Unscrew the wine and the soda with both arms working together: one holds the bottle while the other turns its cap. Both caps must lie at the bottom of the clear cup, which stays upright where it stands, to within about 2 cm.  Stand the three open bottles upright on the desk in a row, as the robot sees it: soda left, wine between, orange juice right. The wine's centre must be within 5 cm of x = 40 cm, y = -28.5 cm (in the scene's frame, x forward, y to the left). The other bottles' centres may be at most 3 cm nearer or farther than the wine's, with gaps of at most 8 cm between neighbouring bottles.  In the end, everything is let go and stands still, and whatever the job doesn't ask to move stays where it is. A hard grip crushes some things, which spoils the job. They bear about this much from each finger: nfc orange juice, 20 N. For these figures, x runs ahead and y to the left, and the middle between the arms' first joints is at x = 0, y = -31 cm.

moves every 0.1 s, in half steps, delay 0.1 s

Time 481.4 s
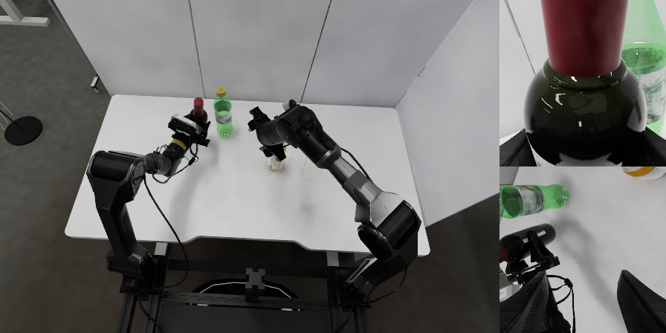C563 R513666355470586541551551431051 L470702394540520589586524456061

R496508498 L623514398514550537490
R496508500 L620514410512546535490
R496508500 L612514418510542534490
R496506500 L587516436507532528490
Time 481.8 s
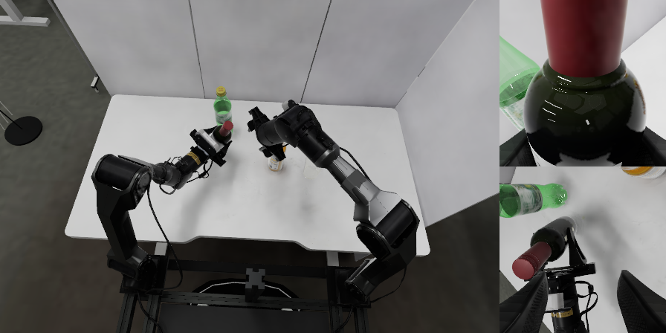C563 R512666355470587540551550430051 L488702381558521579568540439061

R498504498 L566516449503524524490
L533516470501514516490
L511512485500506510490
L500508496500502506490
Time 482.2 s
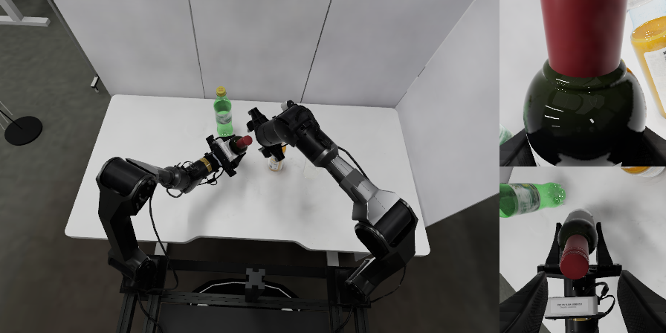C563 R512667355470587539551549430051 L499704374566525570555548431061

L496506498
L496506498
L496508498
L496506498
L498506498
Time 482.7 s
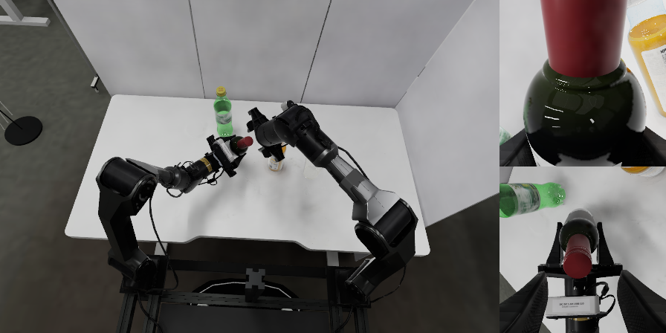C563 R512667355470587539551549430051 L499704373566526570553549431061

L498504498
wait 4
R492512506500498502500
R485524511
R475542519498496504500
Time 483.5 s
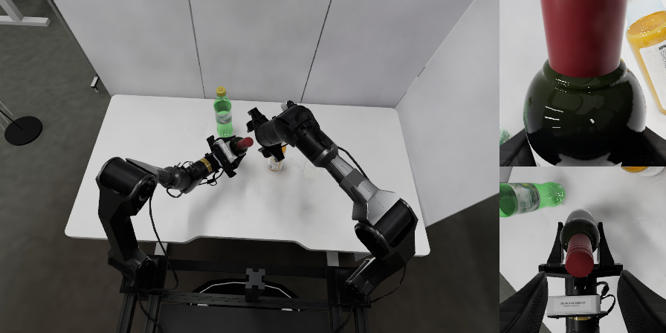C563 R512667355470587539551549429051 L499704373566527570553549431061

R469556528498496504500
R473550525
R481538523
R489522519
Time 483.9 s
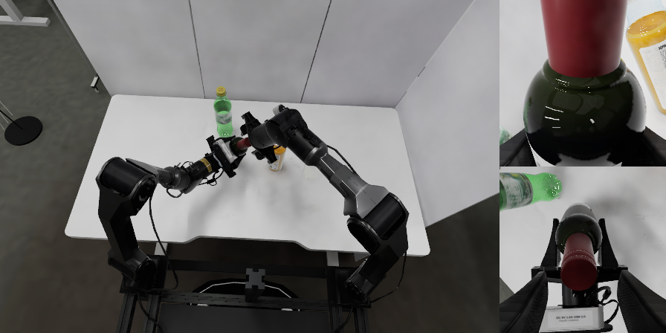C563 R507675357468588536551548429051 L499704373566527570553549431061

R495512514
R499508512504498502464
R498506510504498502464
R500504508504500502477
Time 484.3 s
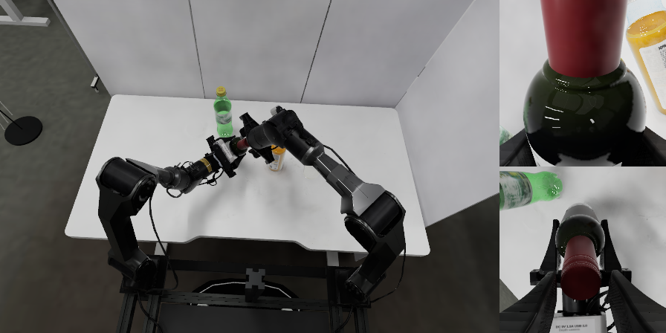C563 R506677358468587537551549429033 L499704373566527570553550431061

R502504508502500500487
R502502508502500500487
R502502508502500500487 L500496502
R502500508512474489490
R502500508521450477490
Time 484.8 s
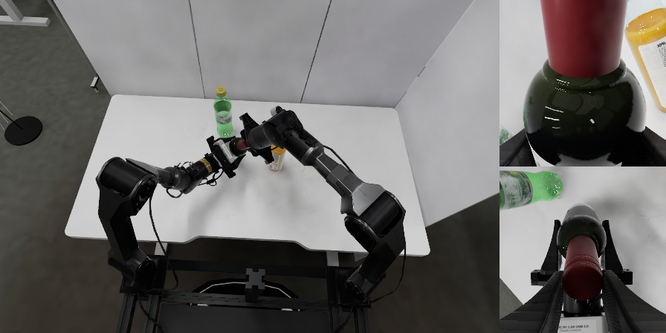C563 R506677358467587537552549430028 L499705373566527570553550431061

R502500506536414460490
R502500506548390450490
R502500506553374441490
R502500504555370439490 L504498500
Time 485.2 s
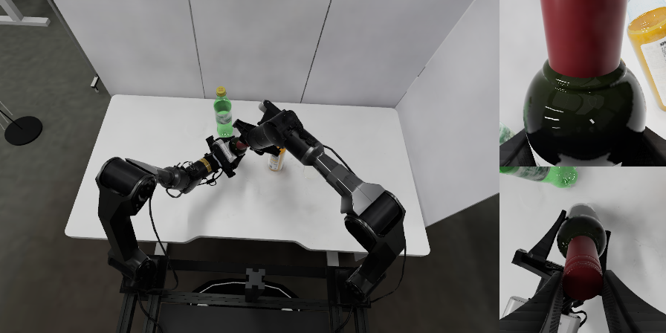C563 R506677359467587537585545471028 L498705373565528570553550431061

R504498504555370439490 L504498500
R502498504555368437490 L504496500
R502496502555368439490 L504496498
R502496502555368439490 L504496498
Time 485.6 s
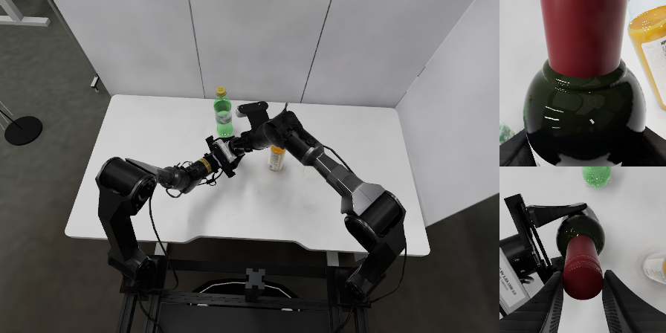C563 R506677359467587537583507555028 L498705373565528570553549431061

R502496500555370439490 L504496498
R502498500553370439490 L504496498
R500498500553370439490 L504496498
R502496498553368439490 L504496498
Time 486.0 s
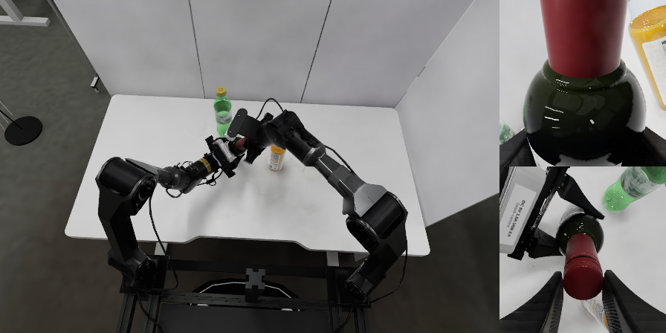C563 R506676359467586538531472591028 L498705373565528571554549431061

R502496498551376443490 L504496500
R502494496547384446490 L502498500
R502488494530426464490
R506484492515462481490
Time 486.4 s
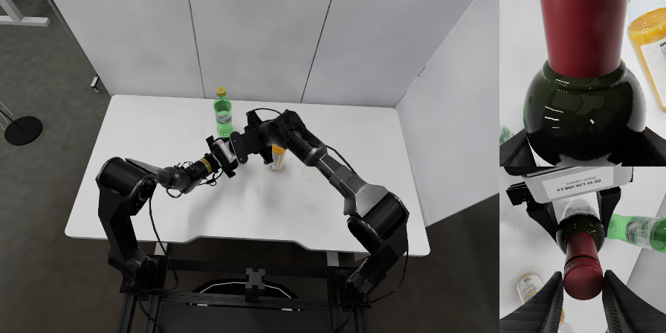C563 R507675359467586539453450572028 L499705373566527570553549431061

R509474488504488494490
R511466483
R511464481 L498502502
R511464483 L494506502
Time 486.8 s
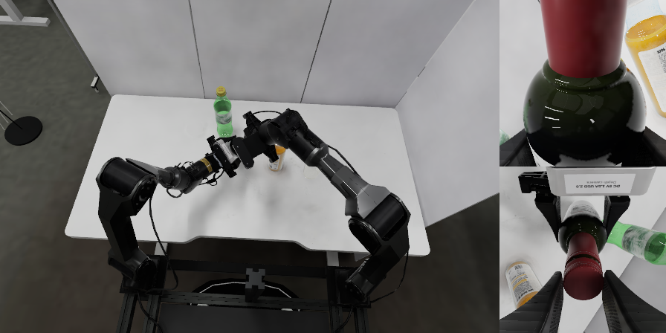C563 R508673358468587538448450569028 L500704373567526570553550431061

R507472488 L492508502
R504478492 L494508502
R502482494 L494508502
R502482494 L494506502
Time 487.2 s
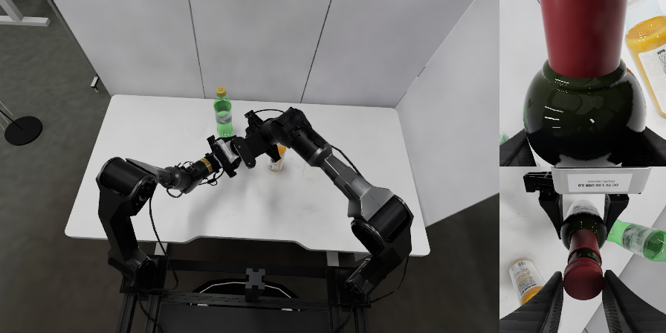C563 R509672357468587538448451569028 L500704373567526570553550431061

R502484496 L494506502
R502492498 L496506500
L498504500
hold
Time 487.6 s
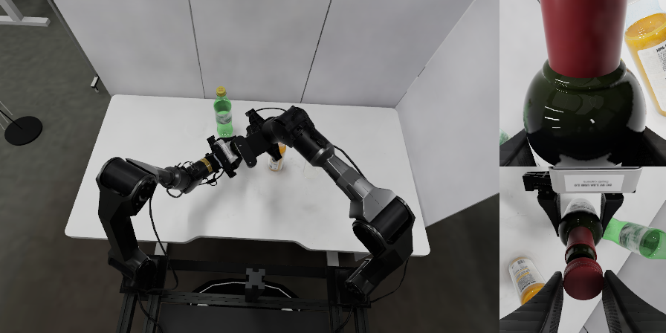C563 R509670357468586538448450569028 L500704373567527570553550431061

hold
R518508499492514504490 L504500502494496494490
R534516498484530507490 L508498502489492486490
R568534495469560512490 L518494507479486473490
R594548495457584516490 L530490507470480461490
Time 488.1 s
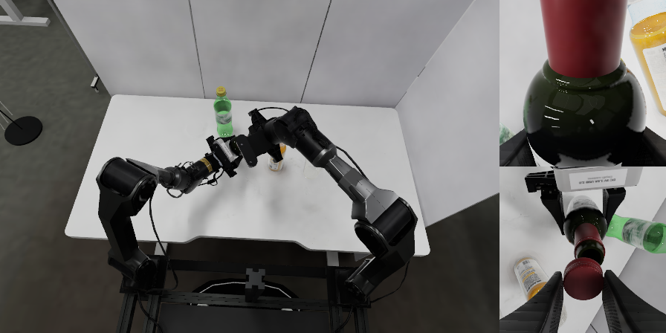C563 R512670356469587538455451575028 L499704374565527571557546431061

R618560494451606518490 L538488508462476452490
R626566494449616520490 L541492510456472450490
R626574504453624518490 L535512510458476456490
R623580514455626518490 L528528509464480466490
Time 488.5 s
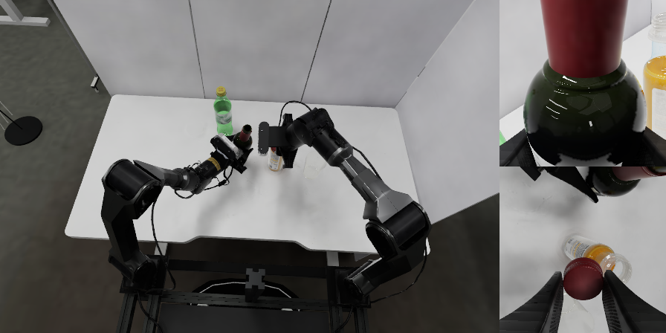C563 R533680356481594529518474595028 L505702376560526576576513436061

R617588526461628516490 L518542503477488479490
R616594534463628512490 L512548499485494489490
R610600539466622510490 L510538500494498494490
R606598539472618507490 L510526500
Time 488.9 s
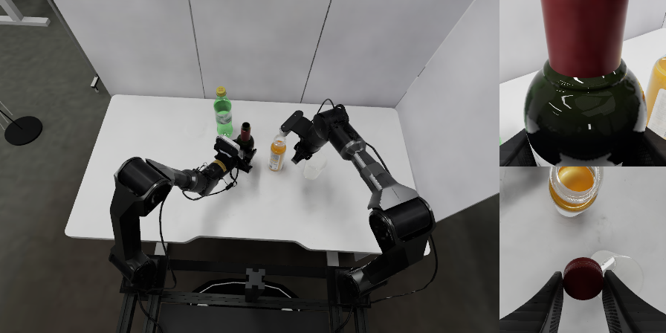C563 R549690361490597521572492569028 L506709376557530577580501440061

R588582530480594505490 L510512500502502494490
R569566525486574503490 L510514498
R541542518492542500490 L508514496500502498520
R523526511496520498490 L508514494498504500520
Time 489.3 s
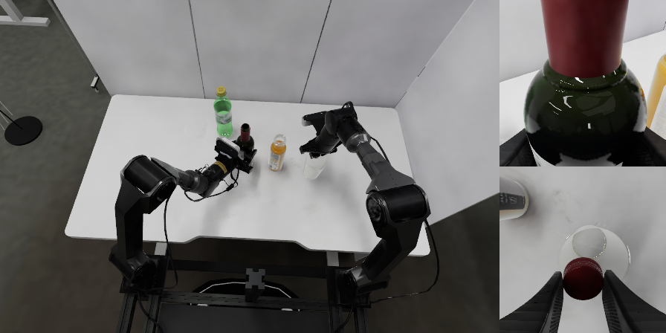C563 R562701365496599513597500525028 L506709377557527578581500441062

R510516508500506498490 L508518492496504500515
R506510506 L501550484486504509500
R506510506 L497566480481504513500
R506510506 L497568480481504513500
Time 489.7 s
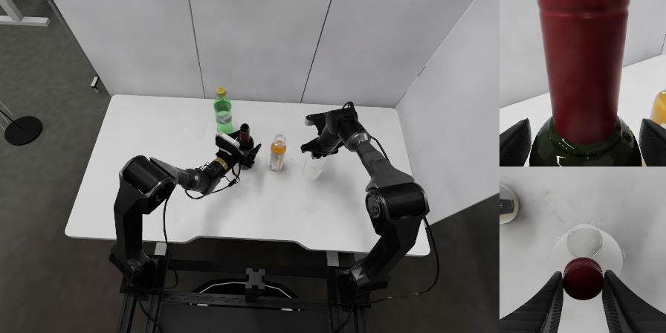C563 R563702365497599512598500521028 L508702379558517580581500441079

R506510504 L497566480481502513500
R504510502 L497554482485502511500
R502508500 L497534488490502506500
R502504498 L500514494
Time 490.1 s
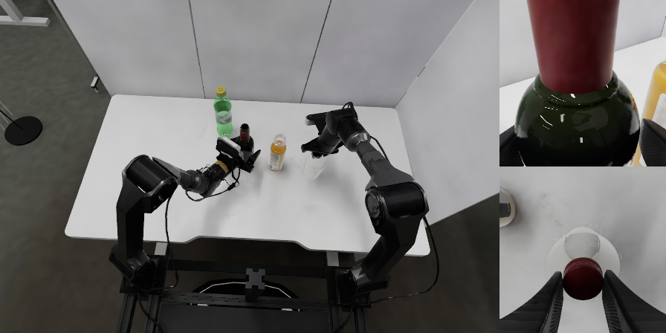C563 R564703366498599513598500520028 L507710377558526577580500440079

hold
hold
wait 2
R500522500496500500490 L487494485
R498546500492500498490 L474490467
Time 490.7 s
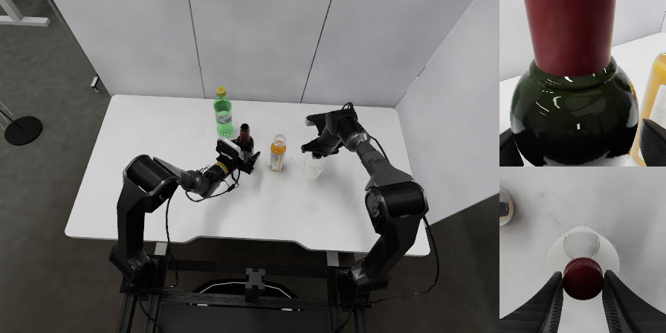C563 R564704366498599512598500520028 L507711376558527577580500440079

R498560502488500499490 L447476446502500502500
R498564502488500499490 L429460435506502504500
R498548502490500498490 L404458463511504515510
R498534502494500498490 L388464495515508525510
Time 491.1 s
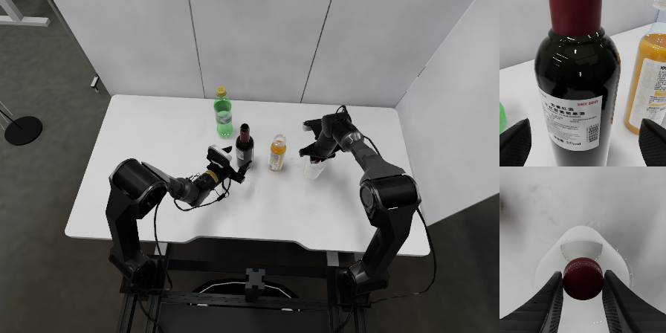C563 R564714366499600506598500520028 L496709366558531576579502439084

R498520500 L386470554511500525505
R498512502 L394476589503494522500
R498508502498500500514 L424478618494484504500
R498504500498500500507 L450472633487474489500
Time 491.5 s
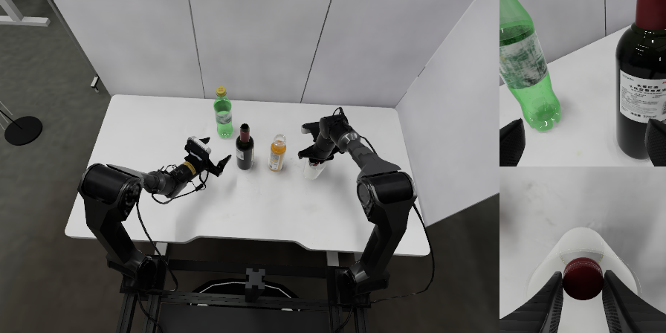C563 R564717366500600504598499520031 L479705377552536578580513441089

L471478614487474481500
L480486591485478483500
R498478500504500502500 L487494553491486488500
R498458500508500502500 L489496529496492494500
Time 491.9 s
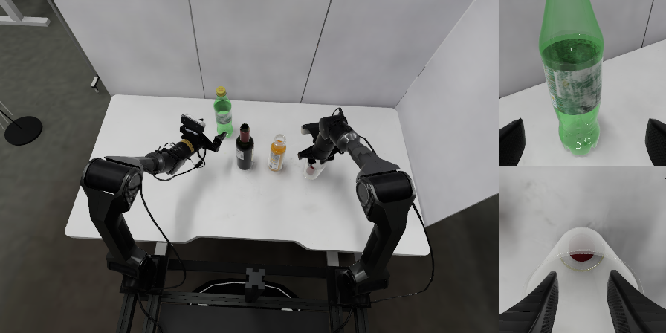C563 R564717366500600504598499520036 L476703393546537581587501450089

R488424495514510505500 L493496512
R477396487518520509500 L494494510
R446384469519548517515 L494492510
R417386450515570525515 L494490510
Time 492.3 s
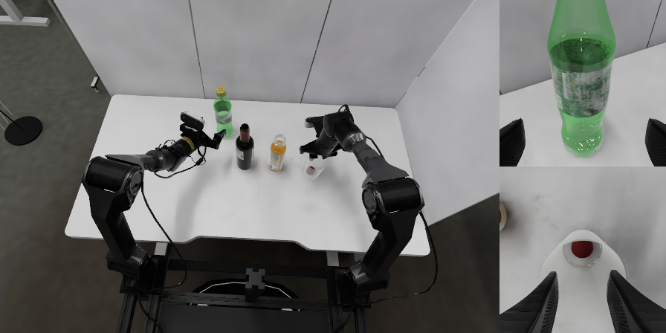C563 R562704366497599515600501509041 L476704393545538581587500451089

R397392439512584535508 L494492508
R393396433510588540500 L496496504
R393398431506588546500
R392398429504586550500
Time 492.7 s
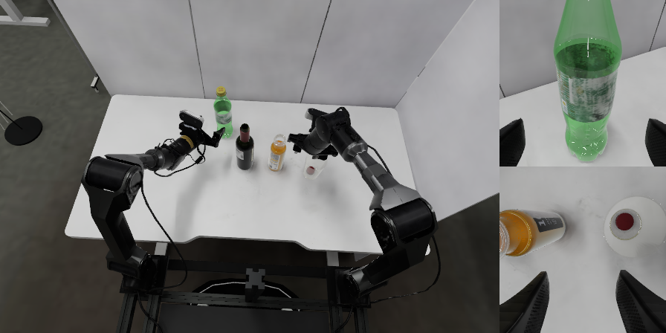C563 R546687357489596526591521463049 L475703394545537581588500452089

R401402433502578550500
R407404438502572550500
R428420451500554540500
R446436463500542532500
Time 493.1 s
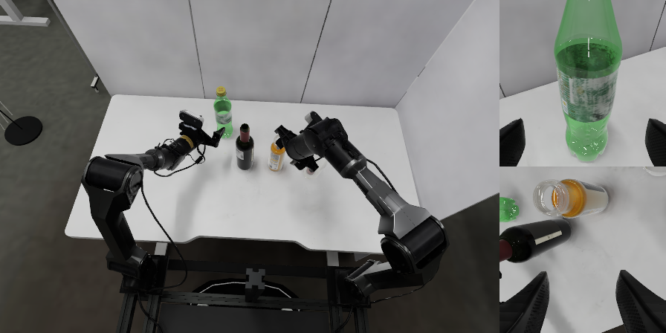C563 R530673348477591535560542432049 L475703394545537581588500452089

R471458477501524518500
R487476485500512508500
R496484490
R498488492
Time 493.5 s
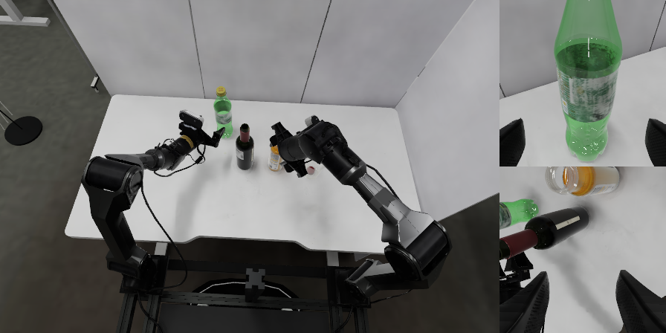C563 R527669346475589538549545425049 L475703394545537581588500452089

R500488492
R500488494
R500490494
R500492496
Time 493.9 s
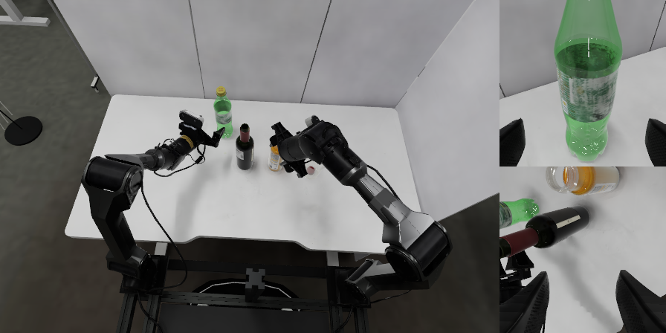C563 R527669345475589538549546426049 L475703394545537581588500452089

R500496498
hold
hold
hold
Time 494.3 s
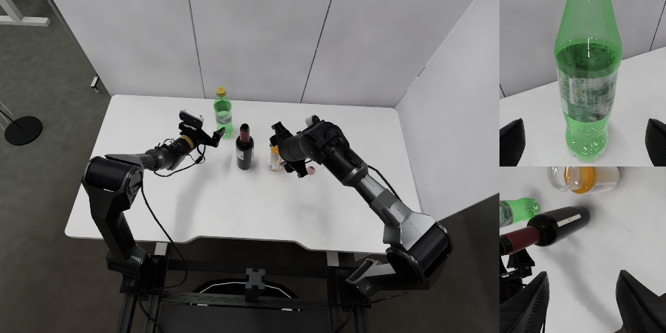C563 R527668345474589538549546426049 L475703394545537581588500452089

L511506515
L522514531
L535528556
L548538572
L545538568
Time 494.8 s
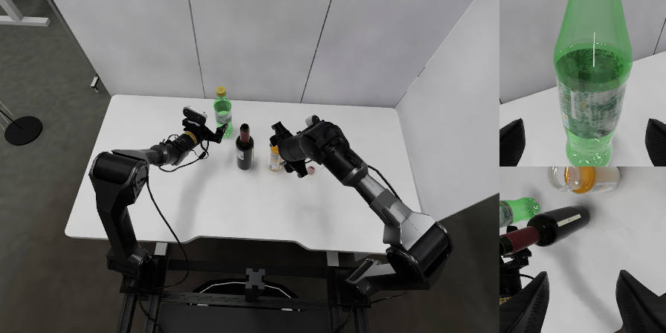C563 R527668345474589538549546426049 L478705401545536582588500452089

L539532556
L526522535
L519514521
L512508509500500500460
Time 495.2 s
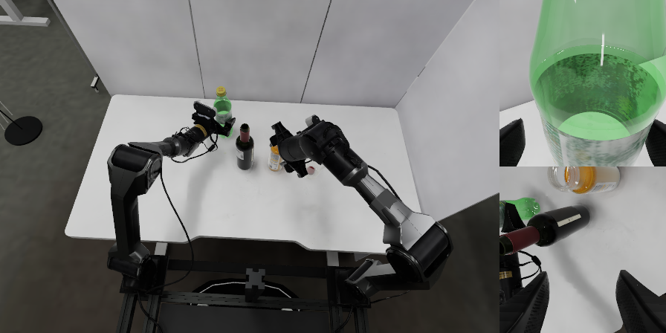C563 R527668345474589538549546426049 L483710410545537582588500452089

L508504504500500500460
L506504500500502500469
L502504500500500500486
L502504500500500500486
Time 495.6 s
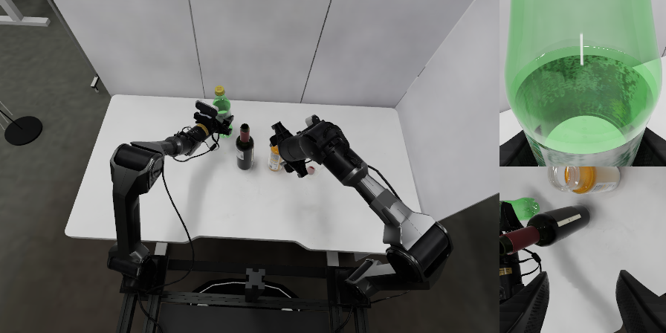C563 R527668345474589538549546426049 L484710411545537581587500451060

L502502498500500500486
L500484498
L500466498
L500442498
L500418498
L504414502
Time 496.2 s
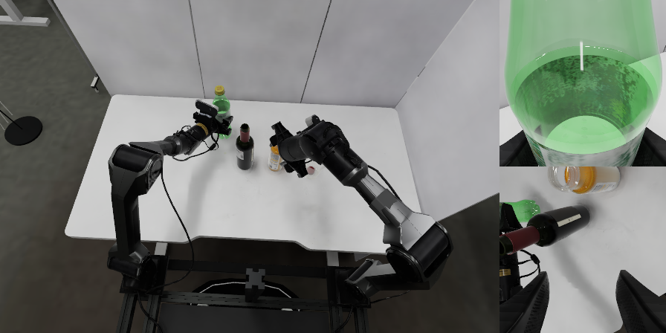C563 R527668345474589538549546426049 L484710410544541580588500452060

L508410506510502496490
L513412511516502491490
L515416511518502491490
L515422511520502491490
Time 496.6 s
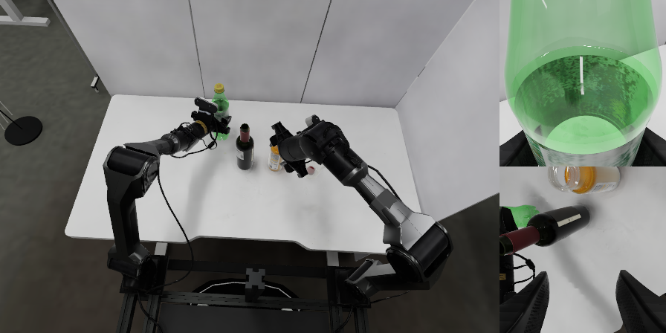C563 R527668345474589538549546426049 L482709409542546578588500453060

L515424511518504491490
L515424511518504491490
L515426511518504491490
L513434511518502491490
